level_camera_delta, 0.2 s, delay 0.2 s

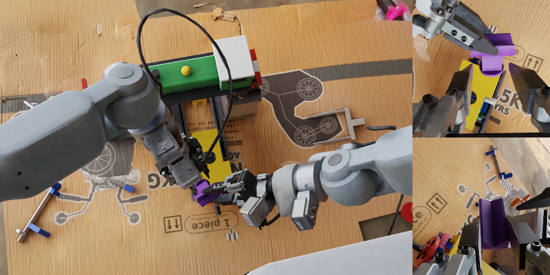R 7 989 153, -82 57 -1, -48 -70 53, 26. L -15 967 179, 36 89 -28, -83 16 -54, 38. Camera 1206, 0 96 27, 100 0 0

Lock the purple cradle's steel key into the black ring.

R500500500500500500474 L495501501500500501501
